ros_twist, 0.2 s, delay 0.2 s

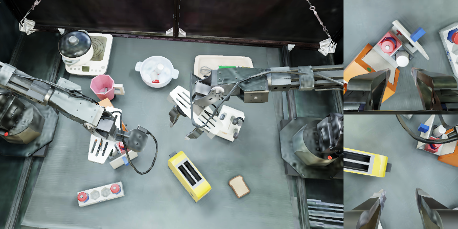R -31 -39 174, -14 30 -94, 60 78 16, 42. L -63 164 103, 3 2 -100, -99 16 -2, 33. Camera -305 -25 877, 41 1 -91, 7 -100 2

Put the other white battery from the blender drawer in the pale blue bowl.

right_twist: {linear: {x: -0.133, y: -0.023, z: 0.002}, angular: {x: 0.08, y: 0.33, z: -0.01}}
right_gripper: {position: 0.042}
left_twist: {linear: {x: 0.005, y: 0.003, z: -0.049}, angular: {x: 0.05, y: -0.01, z: 0.02}}
left_gripper: {position: 0.033}
